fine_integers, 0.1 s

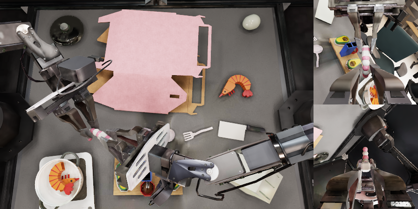R -59 97 233, 30 87 -40, -65 49 58, 14. L -43 134 220, -74 -47 -49, -68 48 56, 13. Camera -107 -8 698, 24 1 -97, -1 -100 -1
-5897,9731,23299,-6084,21183,11882,1431,-4290,13419,22016,12255,-16794,-766,1308

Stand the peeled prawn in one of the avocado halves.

-5916,9752,23492,-6120,21164,11883,0,-4547,13280,22109,12141,-16775,-812,0
